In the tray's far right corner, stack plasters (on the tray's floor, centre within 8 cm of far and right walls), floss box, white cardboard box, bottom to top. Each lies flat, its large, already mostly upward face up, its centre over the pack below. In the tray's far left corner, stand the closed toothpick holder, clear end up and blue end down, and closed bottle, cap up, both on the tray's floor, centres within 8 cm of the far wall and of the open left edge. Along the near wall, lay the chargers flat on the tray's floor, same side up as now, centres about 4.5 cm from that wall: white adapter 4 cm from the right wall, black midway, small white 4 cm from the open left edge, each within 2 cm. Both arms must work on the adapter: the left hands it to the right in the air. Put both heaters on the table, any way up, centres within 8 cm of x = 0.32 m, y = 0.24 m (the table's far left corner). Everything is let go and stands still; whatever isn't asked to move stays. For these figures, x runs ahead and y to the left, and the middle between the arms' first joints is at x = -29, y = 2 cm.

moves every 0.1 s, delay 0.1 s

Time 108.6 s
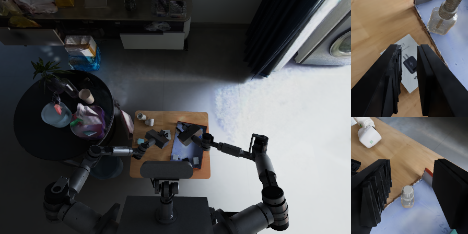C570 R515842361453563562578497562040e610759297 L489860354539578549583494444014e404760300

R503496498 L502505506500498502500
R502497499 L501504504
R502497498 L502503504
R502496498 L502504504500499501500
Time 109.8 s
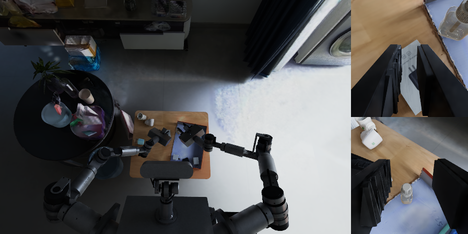C570 R517837359453563562578497562040e614757297 L491865359532580550585498448014e416760297

R502498499 L501503503
R501498498 L502503502500499501500
R501498498 L500502503
R501498498 L502502502
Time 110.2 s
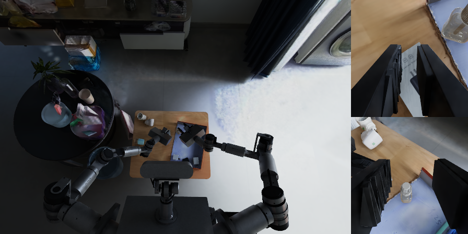C570 R518836359453563562578497562040e616756297 L492866360530581551586500449014e419760296

R502498499 L501503502500500501500
L501502501
hold
hold
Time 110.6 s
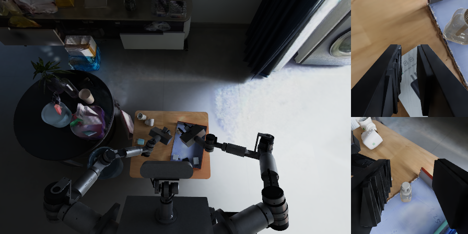C570 R518836359453563562578497562040e616756297 L492866361529581551586500449014e422760295

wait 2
L500502500
L500503500
L501503500
L501504500
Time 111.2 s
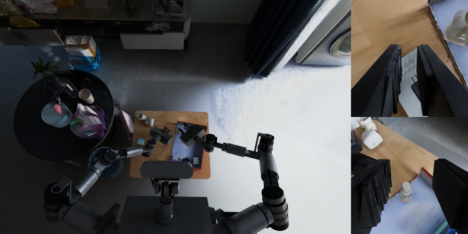C570 R518836359453563562578497562040e616756297 L492867361529581551586500449014e423760294

L501504499
L500504499
L500504499
L500504500
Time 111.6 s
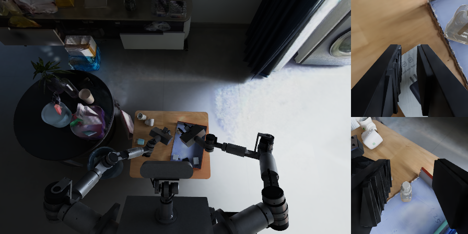C570 R518836359453563562578497562040e616756297 L492868361529581551586500449014e425761291

L501504500499500499500
L501504500
L500504500
L500500500
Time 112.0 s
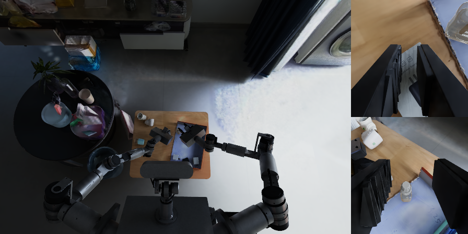C570 R518836359453563562578497562040e616756297 L493870362530581550586499449014e428762289

L500500500
hold
L500500499
L500499499
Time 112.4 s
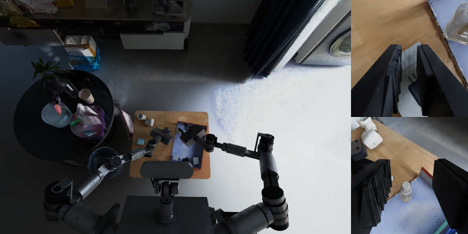C570 R518836359453563562578497562040e616756297 L493870361530581550586499449014e429762288

hold
hold
hold
L500499499
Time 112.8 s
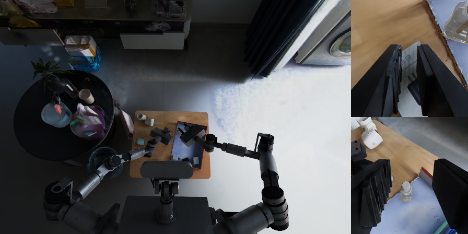C570 R518836359453563562578497562040e616756297 L493870361531581550586499449014e428762289

hold
L500501500
L501502500
L500501498
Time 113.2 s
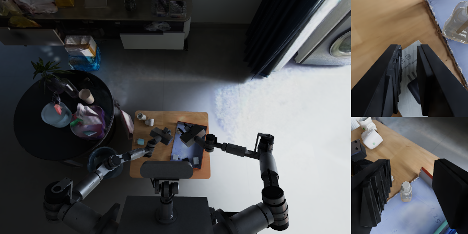C570 R518836359453563562578497562040e616756297 L493870361531581550586499449014e428762289

L499500496
L500499496
L500500496
L501500495
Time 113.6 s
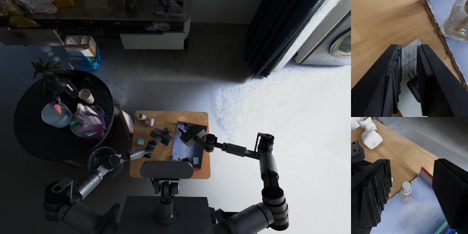C570 R518836359453563562578497562040e616756297 L493870360530581550586500449014e427762289

L501500494
L501500493
L501500493
L501499490
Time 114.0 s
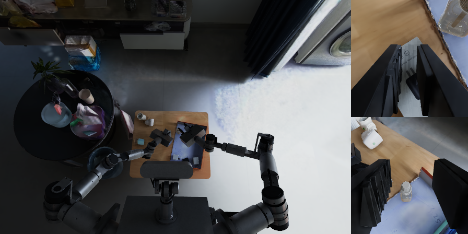C570 R518836359453563562578497562040e616756297 L493870358530581551586500449014e424763290

L501499488
L502500487
L502499487
L502498487
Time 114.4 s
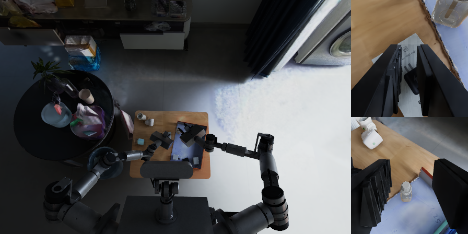C570 R518836359453563562578497562040e616756297 L494870353530581551586500450014e421763291

L502498488
L502498488
L502498488
L501498493
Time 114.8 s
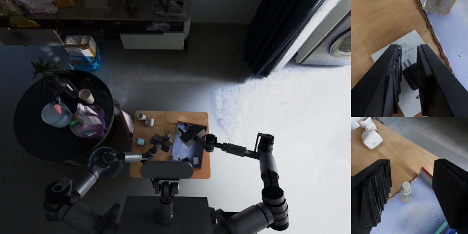C570 R518836359453563562578497562040e616756297 L494870348530581550586500449014e419764292

L502498494
L502498492
L502498493
L502498493
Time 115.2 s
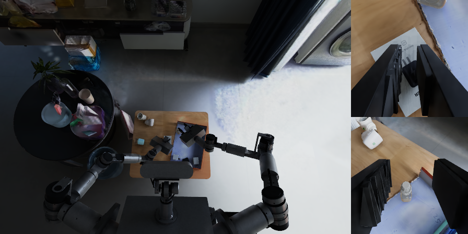C570 R518836359453563562578497562040e616756297 L494870345530581550586500449014e417764292

L502498493
L502498494
L502497495
L502497495
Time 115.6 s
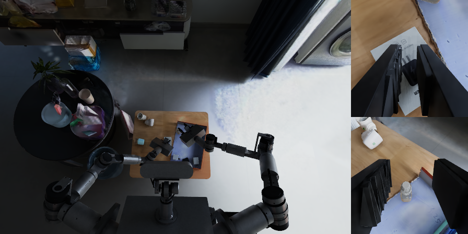C570 R518836359453563562578497562040e616756297 L494870342530581551586500449014e416764292

L502497495
L502497496
L502497497
L502497497
